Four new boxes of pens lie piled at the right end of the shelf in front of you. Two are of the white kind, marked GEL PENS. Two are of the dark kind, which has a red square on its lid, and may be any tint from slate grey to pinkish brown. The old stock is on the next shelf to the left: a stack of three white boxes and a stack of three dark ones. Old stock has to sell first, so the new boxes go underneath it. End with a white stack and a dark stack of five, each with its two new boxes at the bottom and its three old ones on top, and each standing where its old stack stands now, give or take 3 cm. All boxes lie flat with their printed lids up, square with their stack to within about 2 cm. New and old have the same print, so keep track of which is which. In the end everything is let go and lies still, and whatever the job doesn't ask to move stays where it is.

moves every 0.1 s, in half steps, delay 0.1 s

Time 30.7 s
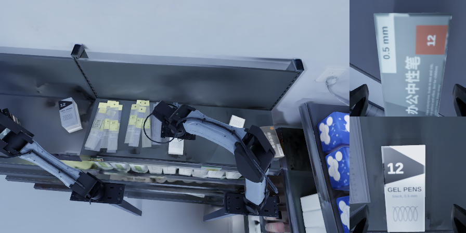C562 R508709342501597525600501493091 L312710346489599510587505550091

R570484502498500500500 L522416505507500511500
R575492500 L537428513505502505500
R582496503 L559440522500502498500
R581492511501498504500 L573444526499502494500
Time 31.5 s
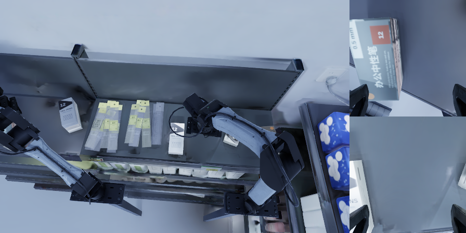C562 R533709343506598521599497487091 L326703353495600507589501545091

R573498514505496509500 L587476512497500495500
R571498514505494507500 L585476516
R570498516505494507500 L580478519503500505500
R570498516505494507500 L569476526509500509500
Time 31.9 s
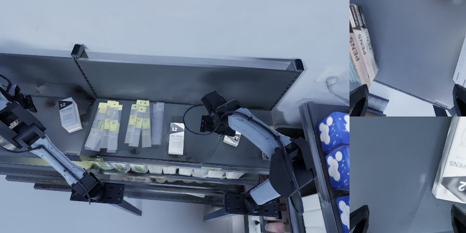C562 R547709345506598521599498484091 L341705356502600501591497542091

R570498516505494507500 L567480529509500509500
R569500516505492507500 L567484527509498509500
R569506516505492507500 L567486529509498509500
R567510515505492507500 L567486527509498509500
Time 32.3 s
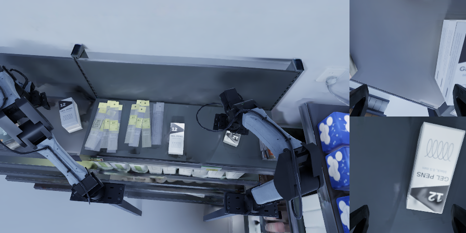C562 R561710347506598521598498481091 L354706361501600501592498539091

R551516513505490507500 L567486527509498507500
R531518512507488505500 L563484525509498507500
R511512512507488505500 L544482518509496507500
R499504510509490505500 L537482513509494507500
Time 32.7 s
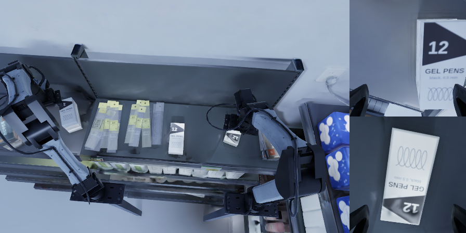C562 R571714348506598519598498482091 L367708366501600502593499536091

R496498512509494507500 L529482510507494505500
R495498507507494507500 L529482506507494505500
R495496507507496507500 L529480508507496505500
R495496505505496505500 L524480501507496505500
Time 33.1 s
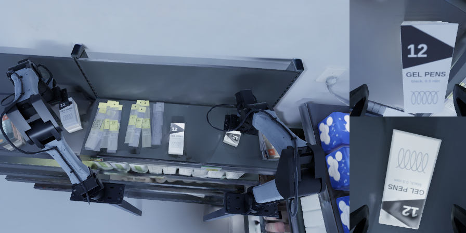C562 R571714348505598520599499483091 L371709368500600503593499537091

R495496505505496505500 L518478501507496505500
R497496504505498505500 L514478500505496505500
R497496504 L514478500505496505500
R498498502 L518480501505496505500
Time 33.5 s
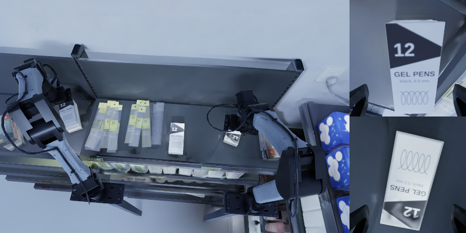C562 R570714349503597522599501485091 L374709369500600503593499537091

L518480501505498505500
L513480496506496503500
L505476495506496503500
L501476492506496503500
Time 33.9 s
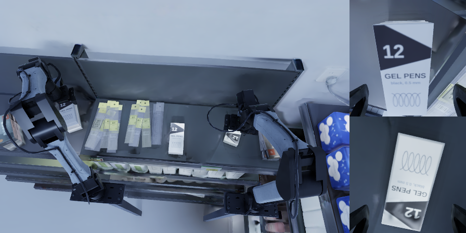C562 R570714349502597523599502485091 L377710370500600502593499537091

L499476492507496505500
L499476494507498505500
L499476492508498503500
L499476496506498503500
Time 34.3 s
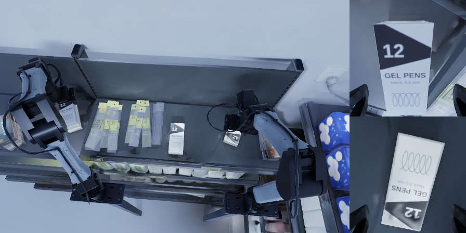C562 R570714349502597523599502485091 L377709370499600504593499537091

L499486496
hold
L501506496
L500506498
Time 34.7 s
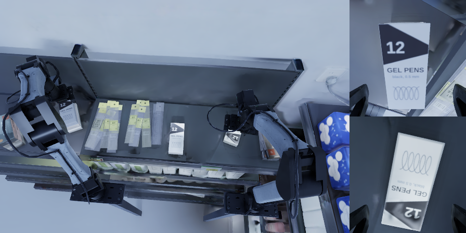C562 R570714349502597523599502485091 L377706370498600506593500537091

L500504498
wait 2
R504504503500504500500 L496520497
R503508506500510500500 L491538495
R505514511500516500500 L491560493
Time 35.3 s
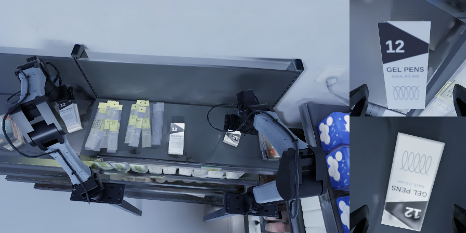C562 R570714349502597523599502485091 L377707369499600505593499537091

R504518513498522498500 L488572496
R506524513498526498500 L487580504
R506528513498528498500 L486584510
R506532517500528498500 L486586514
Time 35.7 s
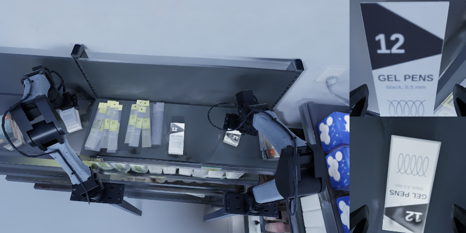C562 R571715350503597523597502476091 L378717367500600503592499538091

R506538517498526498500 L486592512
R504558513498520498500 L489582507
R503574508498512498500 L492568503
R501572504499506496500 L489544505
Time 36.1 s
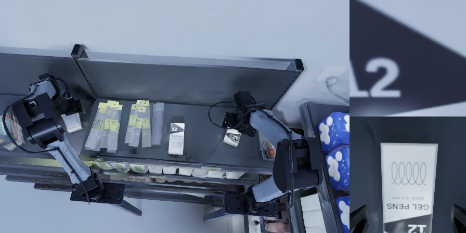C562 R571721352506597522594502465091 L378729367499600504592499538091

R501560508 L489528507
R500534514 L489520507
R500518514 L492520501
R499512510 L494520497
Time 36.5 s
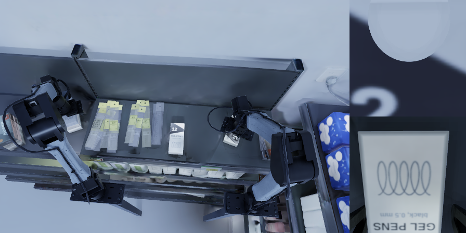C562 R572728352506597522593502464091 L377731368498600506592500538091

R499512506 L497518495
R500512502 L498510498
R500512500
R502510500498502498460 L500500500500500500460
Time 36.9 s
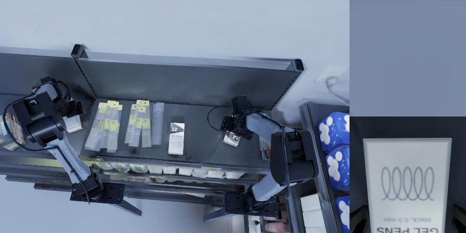C562 R572729352507597522593502464091 L377733367498600505593500538091

R502506502500502500460 L500500500500500500460
R500502502500502500466 L500500498498500500467
R502502500500500500477 L503508496498500500479
R502502500500500500478 L505508495496500499478
